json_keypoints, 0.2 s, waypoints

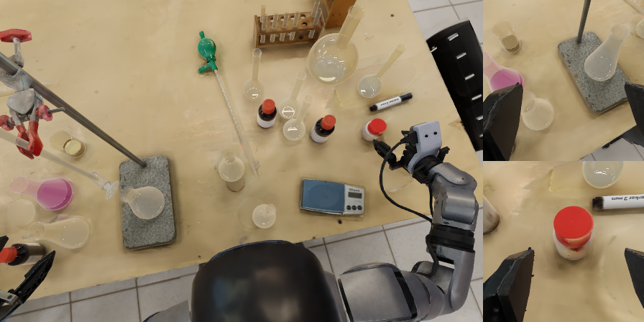R 260 -374 71, 81 11 -58, 11 -99 -3, 69. L 157 353 230, 71 -37 -60, -45 -89 2, 80. Camera 103 17 691, 27 -5 -96, -20 -98 0
{"right": {"points": [162.7, -387.3, 140.2, 254.6, -329.9, 72.1, 264.9, -418.5, 69.7]}, "left": {"points": [71.7, 397.6, 301.7, 134.8, 308.4, 231.3, 179.3, 397.7, 228.9]}}

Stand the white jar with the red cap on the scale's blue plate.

{"right": {"points": [165.4, -386.1, 139.7, 257.5, -329.9, 71.2, 267.8, -417.0, 69.7]}}
